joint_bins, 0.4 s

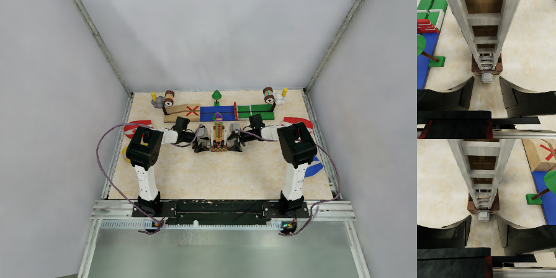R joints 17 114 59 -3 -61 -57, 343 -63 27, 0 91 -41, 100 1 1, 63. L joints -19 115 58 1 59 51, 342 56 27, 1 -91 -41, -100 -1 0, 63. Camera -156 12 972, 49 4 -87, 1 -100 -4

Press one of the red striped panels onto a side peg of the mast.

122 126 129 115 124 117 180 133 125 127 118 131 137 180
